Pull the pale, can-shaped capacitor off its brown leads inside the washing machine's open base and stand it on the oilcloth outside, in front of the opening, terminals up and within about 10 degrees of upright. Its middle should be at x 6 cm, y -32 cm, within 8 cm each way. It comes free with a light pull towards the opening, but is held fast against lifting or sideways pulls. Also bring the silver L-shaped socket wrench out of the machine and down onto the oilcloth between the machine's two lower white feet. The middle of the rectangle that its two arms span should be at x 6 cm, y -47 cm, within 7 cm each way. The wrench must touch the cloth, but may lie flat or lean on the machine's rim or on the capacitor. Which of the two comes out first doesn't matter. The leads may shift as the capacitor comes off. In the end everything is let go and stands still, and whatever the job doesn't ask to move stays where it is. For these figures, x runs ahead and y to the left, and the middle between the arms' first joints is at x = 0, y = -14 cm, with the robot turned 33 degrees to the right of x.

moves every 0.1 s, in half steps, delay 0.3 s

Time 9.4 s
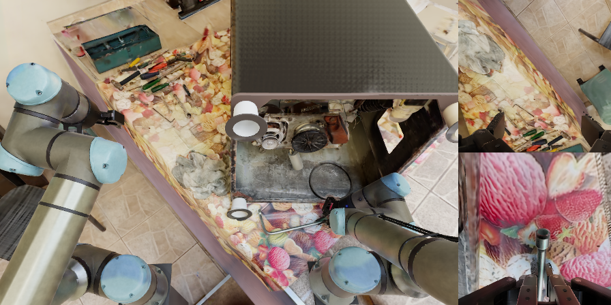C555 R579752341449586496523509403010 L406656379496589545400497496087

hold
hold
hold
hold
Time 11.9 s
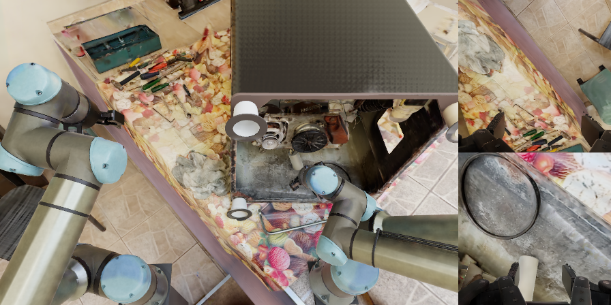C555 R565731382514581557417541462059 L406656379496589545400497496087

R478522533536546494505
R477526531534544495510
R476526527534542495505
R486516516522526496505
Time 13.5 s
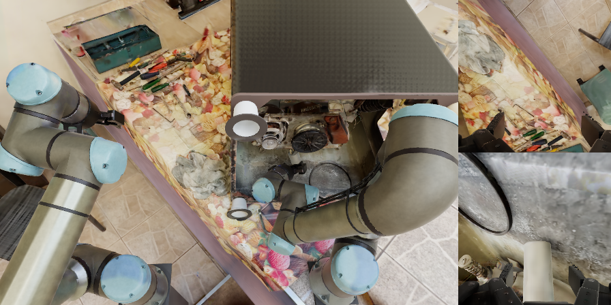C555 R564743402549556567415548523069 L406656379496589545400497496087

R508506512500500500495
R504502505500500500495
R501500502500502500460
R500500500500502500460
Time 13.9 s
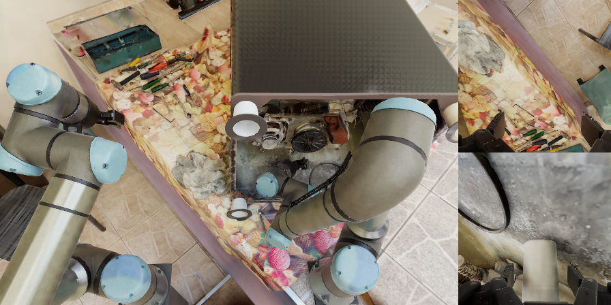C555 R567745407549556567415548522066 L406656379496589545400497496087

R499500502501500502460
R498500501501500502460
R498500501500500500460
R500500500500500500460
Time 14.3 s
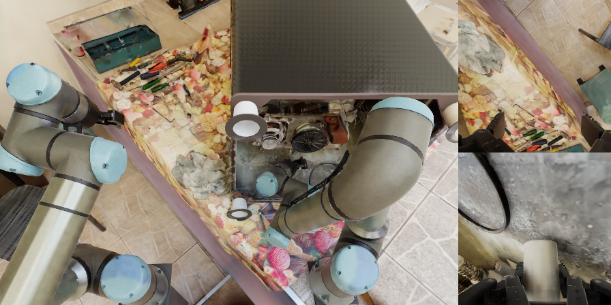C555 R567745407550555567416549523042 L406656379496589545400497496087

hold
hold
hold
hold
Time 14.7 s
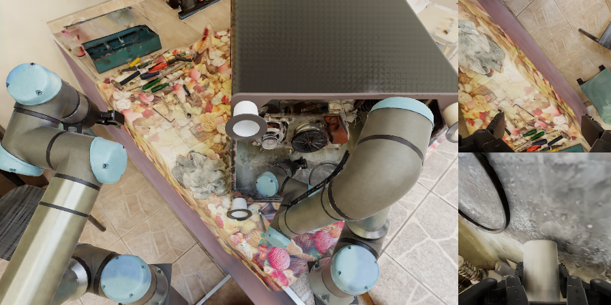C555 R567745407550556567415548523042 L406656379496589545400497496087

R498498494
R498498486
R498494469
R500492461
R501486456
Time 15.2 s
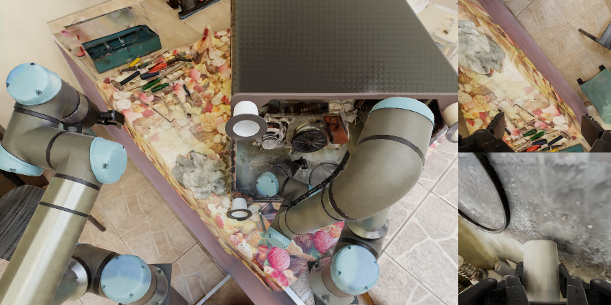C555 R567745406549556567415548522042 L406656379496589545400497496087

R499482459
R499488473
R499494488
hold
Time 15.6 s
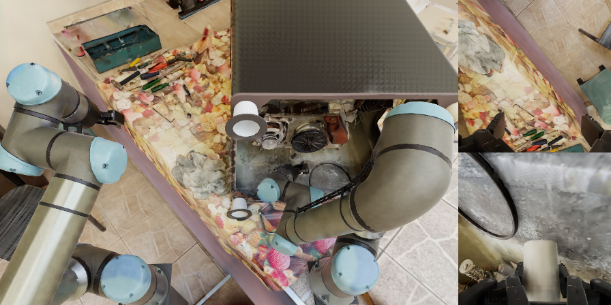C555 R567743398549556567415548522042 L406656379496589545400497496087

hold
hold
hold
R496488476501502502490
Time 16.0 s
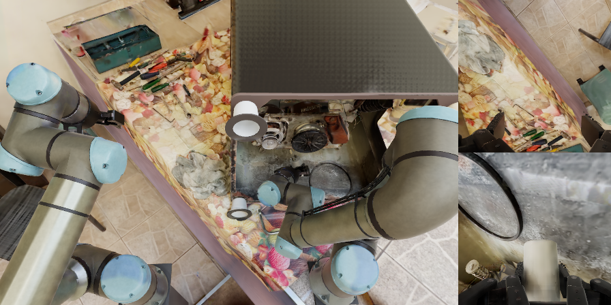C555 R566742397549556567415548522042 L406656379496589545400497496087

R491476453
R470464427504508507490
R455466417509512510490
R426470410513518517490
R414476412515520519490
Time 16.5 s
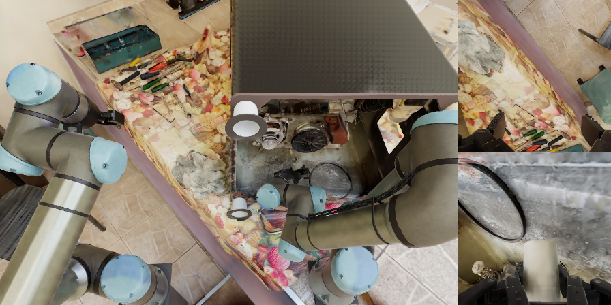C555 R565739391550556566415547524042 L406656379496589545400497496087

R402480413513520519490
R404480414513516517490
R406480412511510516490
R407480411511508516490
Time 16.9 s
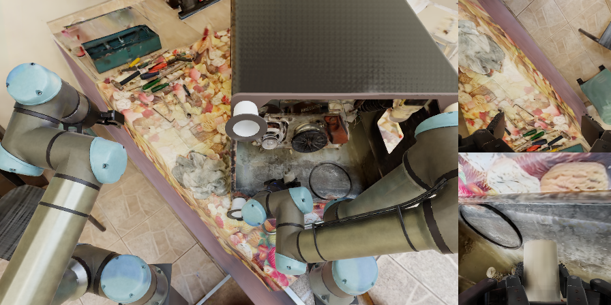C555 R552734375552556565414537536042 L406656379496589545400497496087

R421486399514506515490
R437490391516506514490
R471498379520504511490
R496506377522504511490
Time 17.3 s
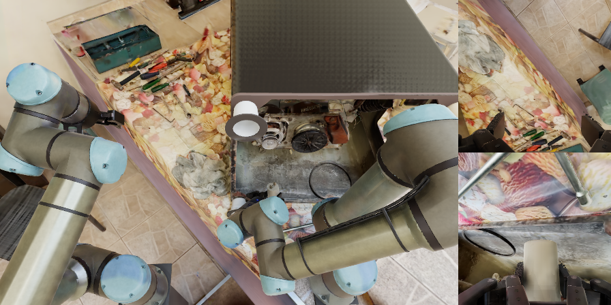C555 R533730356550556566414523546042 L406656379496589545400497496087

R525520379525502510490
R539528384525500510490
R542548404521500507490
R534562420516500506490
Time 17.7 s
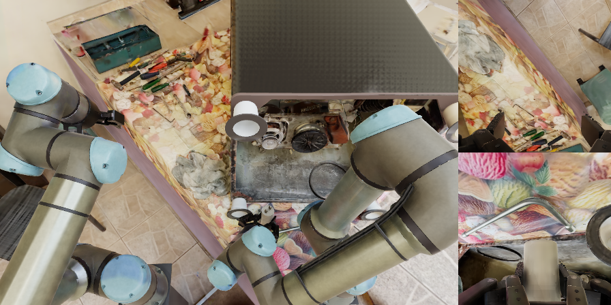C555 R530731337548551571414512550042 L406656379496589545400497496087

R521562455511502503490
R510550477507500502490
R503532495
R501522498
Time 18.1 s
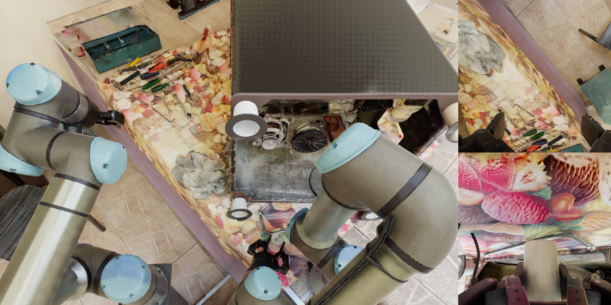C555 R537741318546544577414500551042 L406656379496589545400497496087

R500510500
R501504502
hold
hold
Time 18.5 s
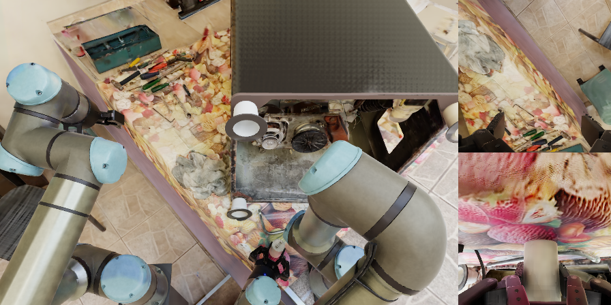C555 R537746317546543578414500551042 L406656379496589545400497496087

hold
R500500500500500500532
R500500500500500500532
R500500500500500500532
R500500500500500500523
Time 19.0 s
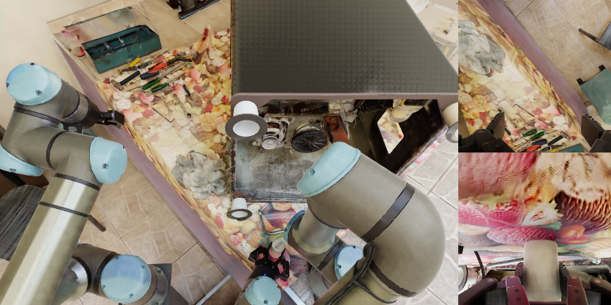C555 R537746318546543578414500551042 L406656379496589545400497496087

R492482486500500500510
R484462471
R469434448
R464418437
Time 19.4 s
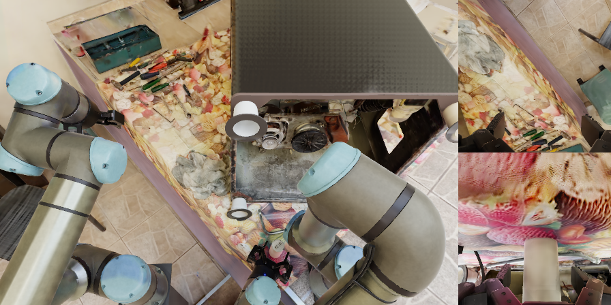C555 R537746318546543578414500551074 L406656379496589545400497496087

R465414439
R470424450
R482456472
R492482486
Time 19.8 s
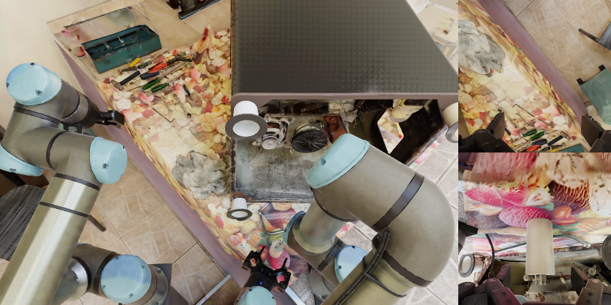C555 R532734309546543578414500551074 L406656379496589545400497496087

hold
hold
hold
hold
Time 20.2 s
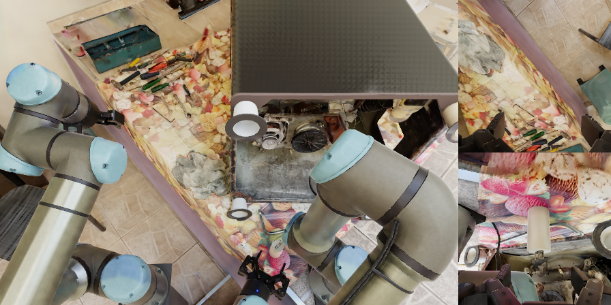C555 R530726304546543578414500551074 L406656379496589545400497496087

hold
hold
hold
hold
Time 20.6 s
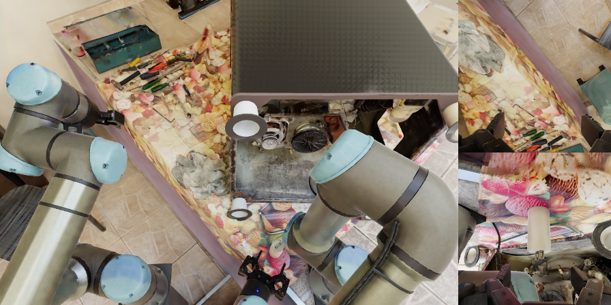C555 R530726304546543578414500551074 L406656379496589545400497496087

hold
hold
hold
hold
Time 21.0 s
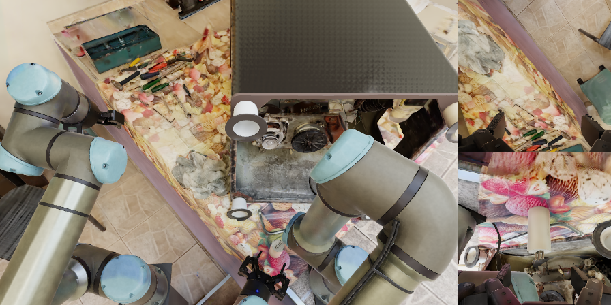C555 R530726304546543578414500551074 L406656379496589545400497496087

hold
hold
hold
hold
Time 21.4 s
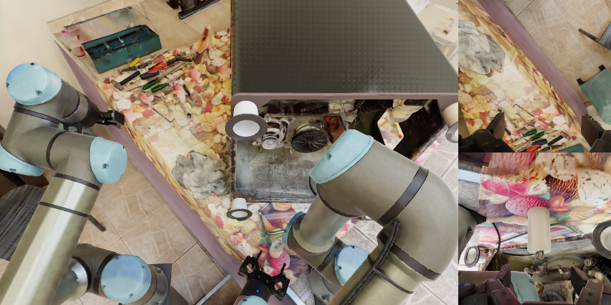C555 R530726304546543578414500551074 L406656379496589545400497496087

done
